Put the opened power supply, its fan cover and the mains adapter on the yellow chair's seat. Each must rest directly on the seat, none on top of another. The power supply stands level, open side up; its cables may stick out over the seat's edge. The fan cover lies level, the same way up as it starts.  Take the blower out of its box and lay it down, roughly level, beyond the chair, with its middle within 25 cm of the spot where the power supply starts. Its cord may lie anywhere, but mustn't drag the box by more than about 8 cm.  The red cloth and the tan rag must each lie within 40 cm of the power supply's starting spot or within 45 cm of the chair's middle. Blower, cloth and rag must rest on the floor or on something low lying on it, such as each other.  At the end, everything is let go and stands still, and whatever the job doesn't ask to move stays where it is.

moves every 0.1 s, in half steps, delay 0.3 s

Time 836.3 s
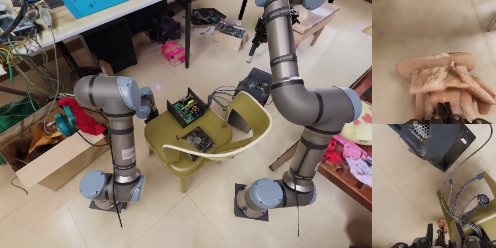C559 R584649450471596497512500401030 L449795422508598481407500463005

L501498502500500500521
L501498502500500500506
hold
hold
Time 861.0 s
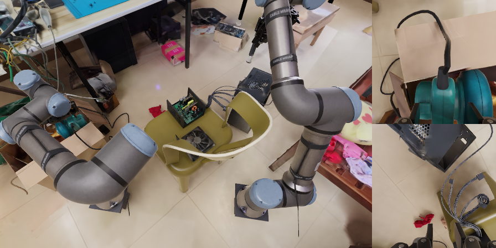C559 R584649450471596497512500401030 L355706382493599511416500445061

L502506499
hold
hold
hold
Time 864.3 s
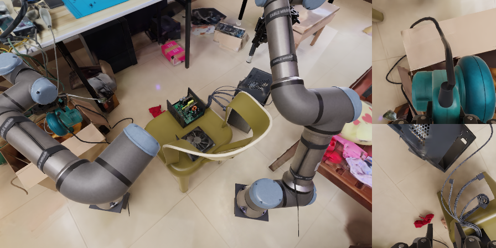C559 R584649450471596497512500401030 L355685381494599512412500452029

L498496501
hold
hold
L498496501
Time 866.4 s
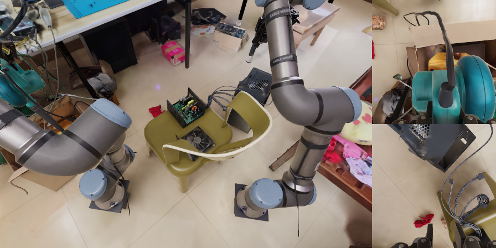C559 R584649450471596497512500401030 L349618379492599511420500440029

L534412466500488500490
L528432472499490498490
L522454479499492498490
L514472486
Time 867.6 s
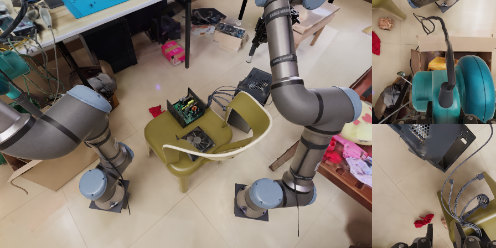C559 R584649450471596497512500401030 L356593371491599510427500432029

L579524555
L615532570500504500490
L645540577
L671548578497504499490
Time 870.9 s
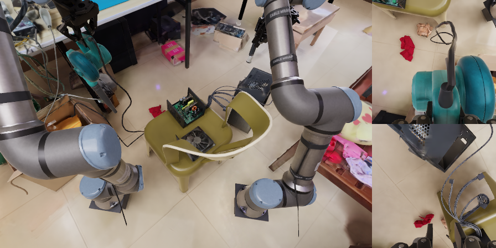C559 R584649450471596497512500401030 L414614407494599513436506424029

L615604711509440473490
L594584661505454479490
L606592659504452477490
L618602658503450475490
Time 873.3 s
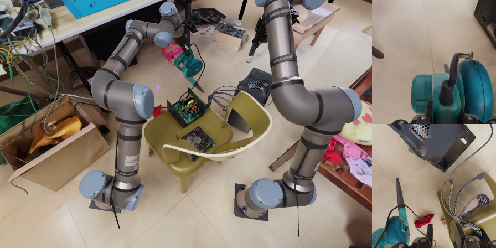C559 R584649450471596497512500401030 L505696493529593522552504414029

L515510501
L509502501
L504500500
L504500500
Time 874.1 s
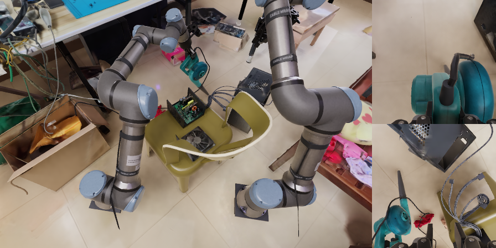C559 R584649450471596497512500401030 L512703494531593521557500417029

L445540497506500489490
L422550493509500486490
L403562482511500483490
L388572466512500480490
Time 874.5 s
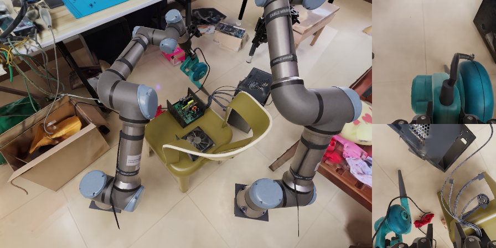C559 R584649450471596497512500401030 L511705494532593521556499417029

L379578448513500478490
L374584428515498477490
L376586411516498479490
L382578398517500478490
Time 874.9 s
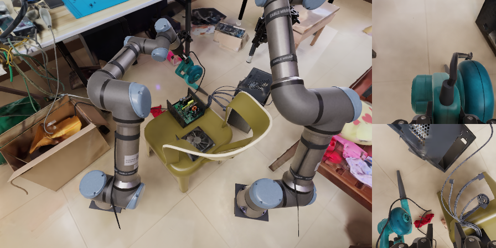C559 R584649450471596497512500401030 L501711492538589524556498417030

L394570391516500481490
L407558392517500483490
L426546402514500486490
L445532423512500491490
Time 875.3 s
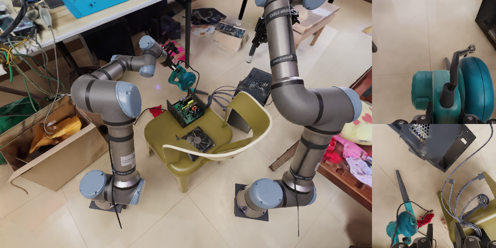C559 R584649450471596497512500401030 L487721483546583530557498418029

L465520447507500495490
L479510467
L487504483
L492502490
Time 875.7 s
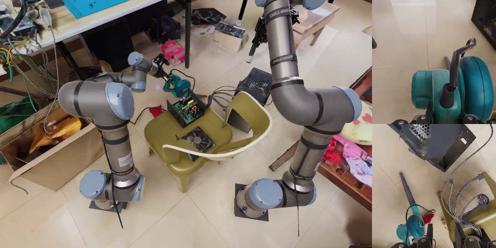C559 R584649450471596497512500401030 L478727472552579534556499417029

L494502496
L495500498
hold
hold
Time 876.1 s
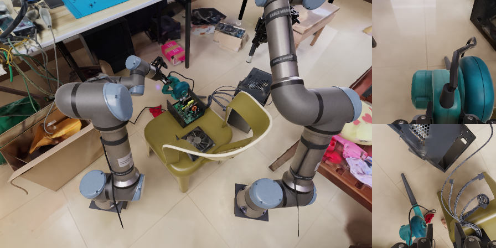C559 R584649450471596497512500401030 L476728469552578535556500417029

hold
L502504506501500497490
L506518515502498495490
L510538532507498491490
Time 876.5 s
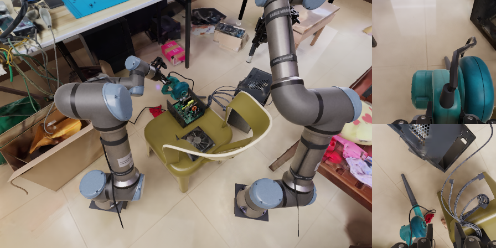C559 R584649450471596497512500401030 L475728469552578535556500417029

L516564547509496486490
L521590560512496480490
L523612566517496476490
L527630565519496471490
L528646556521498471490
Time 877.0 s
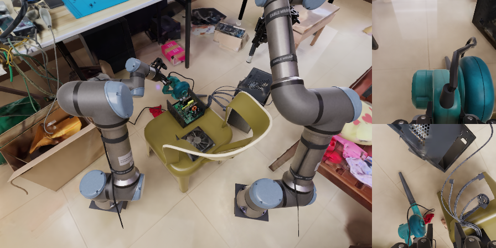C559 R584649450471596497512500401030 L476732472554575538557500418029

L528656539522500468490
L527662520522500468490
L525662499520502469490
L523656481518502469490
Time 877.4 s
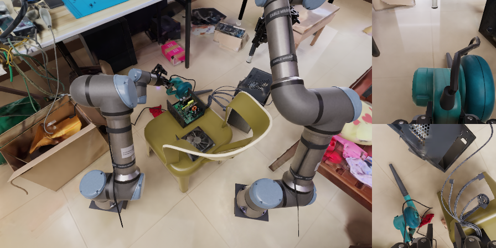C559 R584649450471596497512500401030 L479746480561566544558500419029

L521644464517504472490
L517626455517504476490
L514604454514504480490
L512578459509504486490
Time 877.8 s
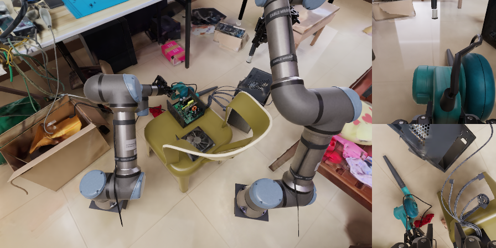C559 R584649450471596497512500401030 L482765481569553549558500419030

L508552471505502492490
L505532481502502495490
L505518490
L504510494
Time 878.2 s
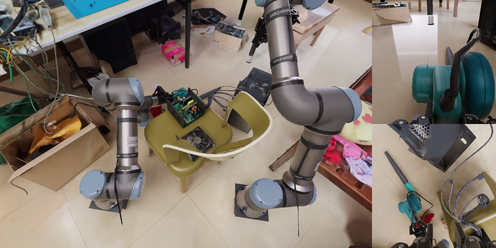C559 R584649450471596497512500401030 L483778476574544551557500418030

L503506497
L503506497
L503504497
L501504497
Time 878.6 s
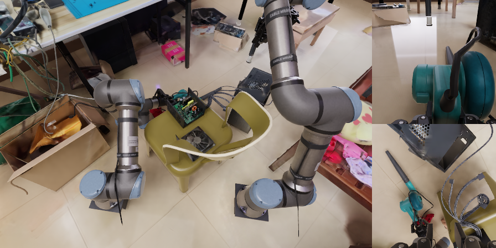C559 R584649450471596497512500401030 L484780475574543552557500418029

hold
hold
L500500500500500500540
L500500500500500500540
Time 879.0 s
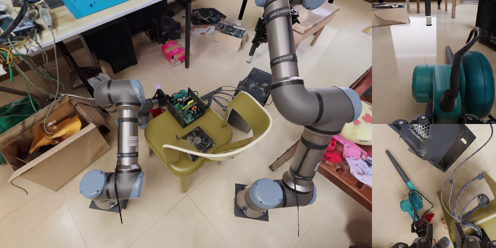C559 R584649450471596497512500401030 L484781475575542551557500418029

L500500500500500500540
L500500500500500500540
L501500502500500500540
L500500500500500500537
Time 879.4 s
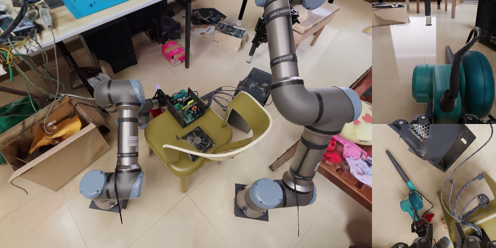C559 R584649450471596497512500401030 L484781474575542551556500417031

L500500500500500500522
L500500500500500500518
L500500500500500500515
L500500500500500500505
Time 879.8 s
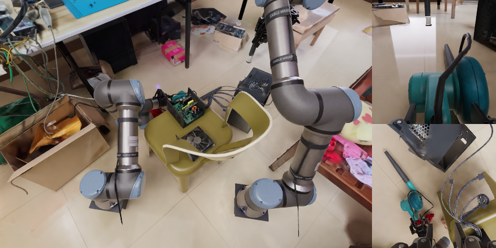C559 R584649450471596497512500401030 L484781475575542551556500417070

hold
hold
hold
hold
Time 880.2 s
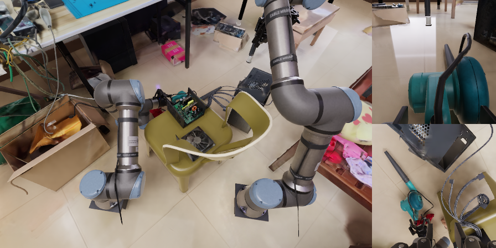C559 R584649450471596497512500401030 L484781475575542551556500417087

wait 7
L499500503499500503500
L494500507497498508500
L487502511493498515500
L479500512490498523500
L469502510485500534500
L460504501480502544500
L450504487477506552500
L441506465473510558500
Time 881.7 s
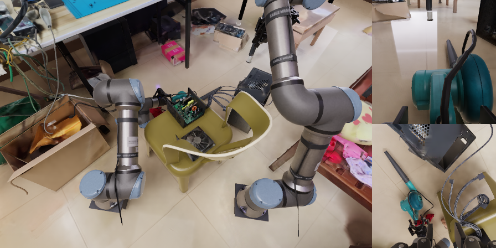C559 R584649450471596497512500401030 L482781476572548550557501418087

L435504441470516561500
L429502416467520564500
L426496396464526563500
L424492379463530561500
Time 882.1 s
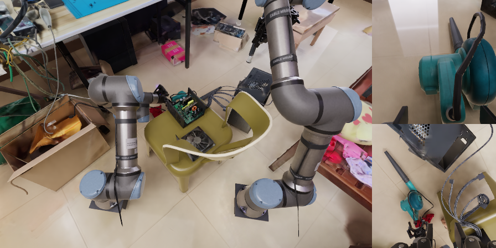C559 R584649450471596497512500401030 L477782475561565544555504417087

L425486372465532554500
L431482375467530547500
L443482389472528539500
L456484414478522528500
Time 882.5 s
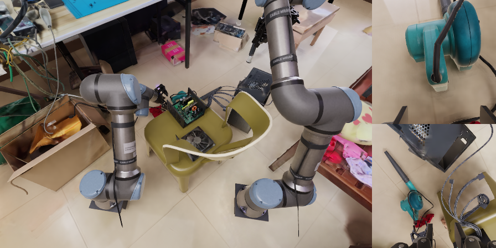C559 R584649450471596497512500401030 L468782464545585528546505411087

L471488442487514518500
L483492466493508509500
L491496482496504506500
L496498491
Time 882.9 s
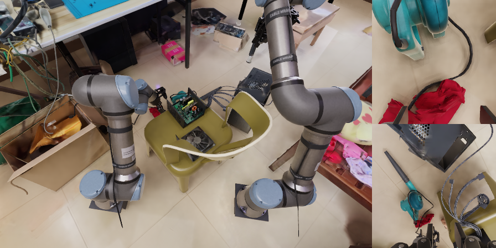C559 R584649450471596497512500401030 L461780451532594513535501406087

L499498496
hold
hold
hold
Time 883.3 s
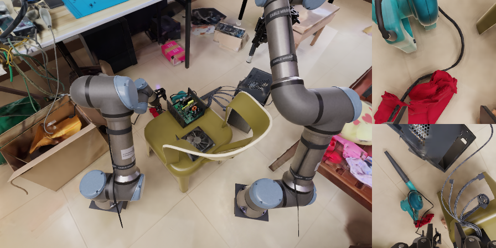C559 R584649450471596497512500401030 L460780448529595510533500405087

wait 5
L513526506
L541580517
L570638520
L576656518
L563628512
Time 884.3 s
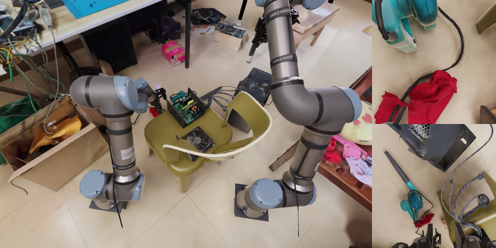C559 R584649450471596497512500401030 L460780448529595510532500405087

L541588506
L523552500
L510528498
L506514498
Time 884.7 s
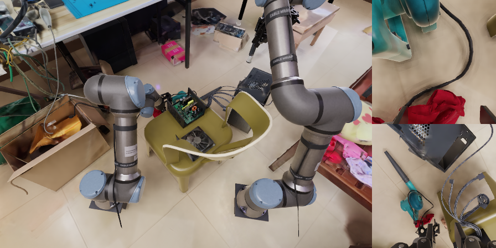C559 R584649450471596497512500401030 L468795451529595510532500405087

L501508497
L499506498
hold
hold
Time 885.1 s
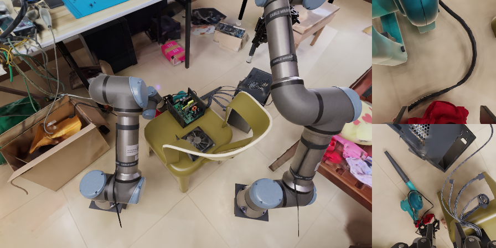C559 R584649450471596497512500401030 L470799451529595510532500405087

hold
L500498500500500500460
L500498500502500499460
L500498500502500499460
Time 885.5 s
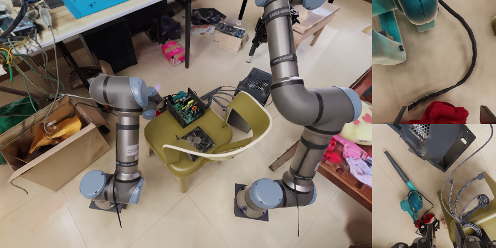C559 R584649450471596497512500401030 L470800451529595510532500405087

hold
L500498500500500500460
L500498500500500500460
L500498500500500500460
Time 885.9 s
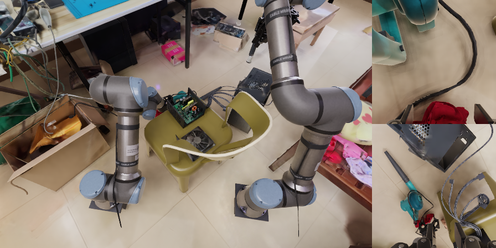C559 R584649450471596497512500401030 L470800451529595510532500405068

L500498500500500500460
L500498500500500500460
L498500501500500500469
L498500501500500500470
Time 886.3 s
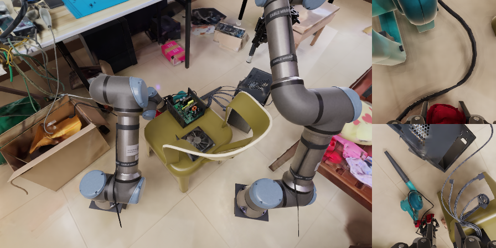C559 R584649450471596497512500401030 L470800451529595510532500405035

L498500501500500500470
hold
hold
hold
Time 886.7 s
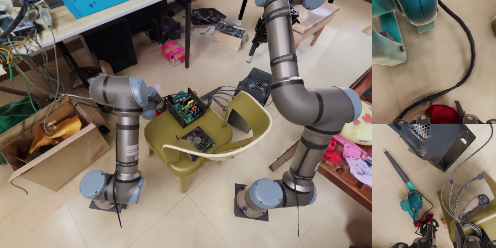C559 R584649450471596497512500401030 L470800451529595510532500405029

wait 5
L521500471494500496490
L555496419482500487490
L572494391475500484490
L565496400478500487490
L547496428484500491490
L527496460492500495490
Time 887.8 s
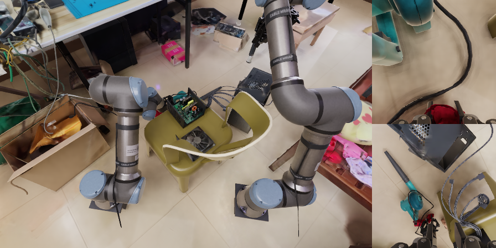C559 R584649450471596497512500401030 L472800448531595508532497405028

L516498479
L508498488
L506498493
L503498497
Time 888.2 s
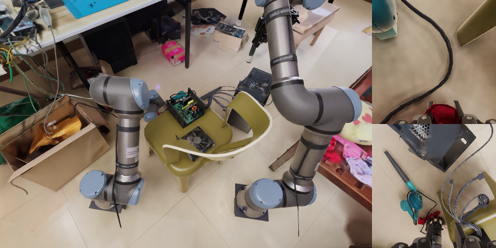C559 R584649450471596497512500401030 L478799438535594501532489406028

hold
hold
hold
hold
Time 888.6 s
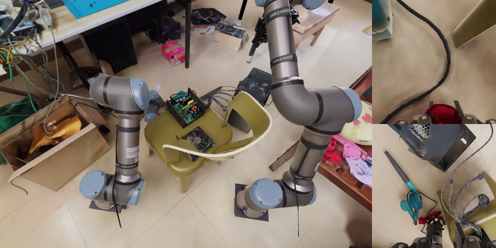C559 R584649450471596497512500401030 L479799437535593500532488406028

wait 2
L499500503500500500540
L499500503500500500540
L499500503500500500540
L498500501500500500540
L500502500500500500540
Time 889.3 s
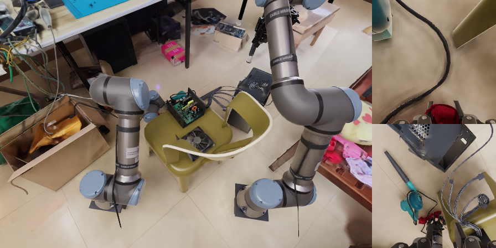C559 R584649450471596497512500401030 L479799437536593500532488406028

L500502500500500500539
L500502500500500500523
L500502500500500500519
L499502498500500500517
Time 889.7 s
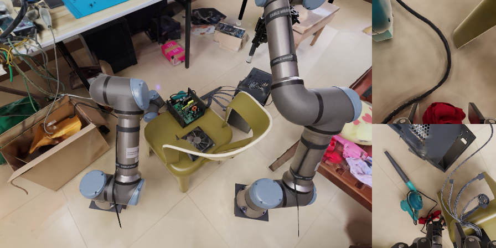C559 R584649450471596497512500401030 L479799437536593500532488406066

L499502498500500500506
hold
hold
hold
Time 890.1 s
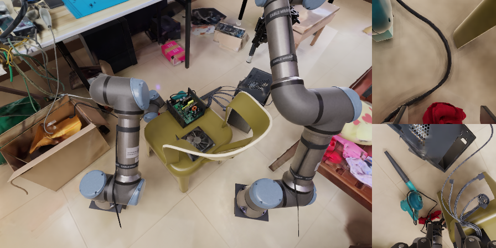C559 R584649450471596497512500401030 L479799437536593500532488406087

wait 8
L495500504499500503500
L475504512500502511500
L446510521502502523500
L408512535503504535500
L372512545502508551500
L335504557503510563500
L305490562501512575500
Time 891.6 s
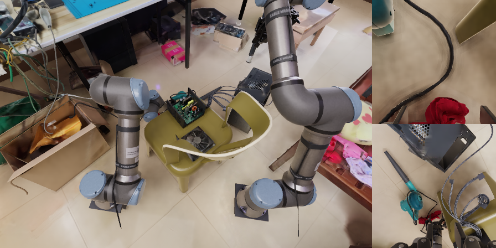C559 R584649450471596497512500401030 L476800438532595500532489406087

L283472566499514582500
L269450567495516588500
L264428565494518590500
L269408563491520589500
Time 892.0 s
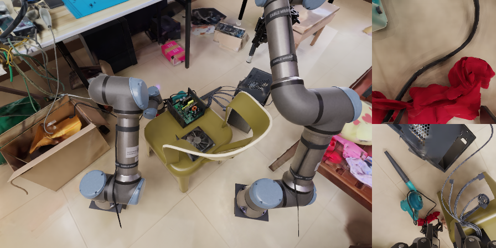C559 R584649450471596497512500401030 L458802444508600500530498405087

L282392558490520585500
L304384554488518580500
L332386547488516569500
L363396540490514557500
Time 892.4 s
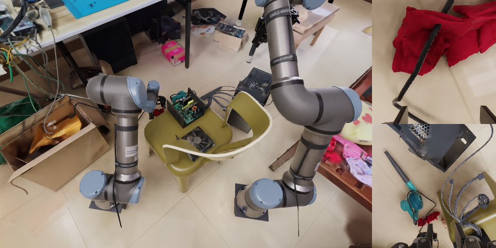C559 R584649450471596497512500401030 L430795451471596498523505403087

L403418531492510541500
L437444520496506527500
L465466514498504516500
L481480507499502509500
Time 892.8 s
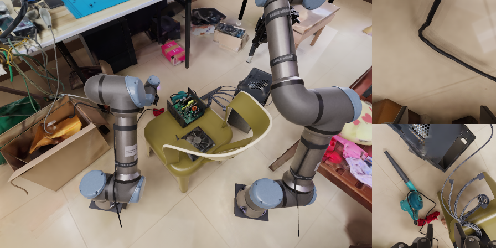C559 R584649450471596497512500401030 L409782457444583497514506401087

L491488505
L497492503
L499494503
L499496503
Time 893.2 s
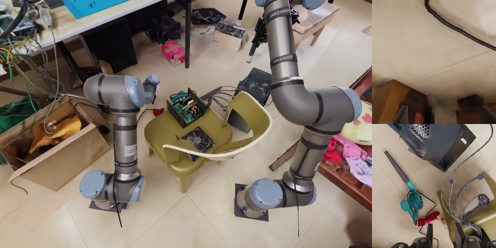C559 R584649450471596497512500401030 L403778458437578497511505401087

hold
hold
hold
hold
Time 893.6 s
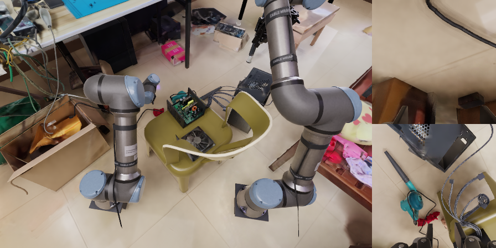C559 R584649450471596497512500401030 L403777459436577497511505401087

hold
L472520489498494505500
L402564456493480520500
L319616407485466538500
L331610411484468536500
L288632371480462548500
L343600397484472536500
L331604376482470541500
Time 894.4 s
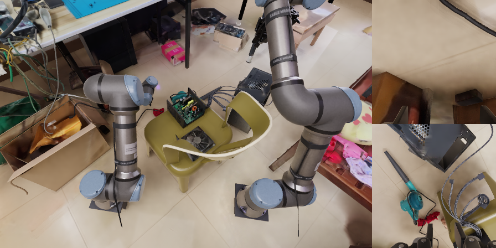C559 R584649450471596497512500401030 L393782455432573491517504402087

L358588387484476536500
L394566412487482527500
L431544438490488519500
L463526465494494511500
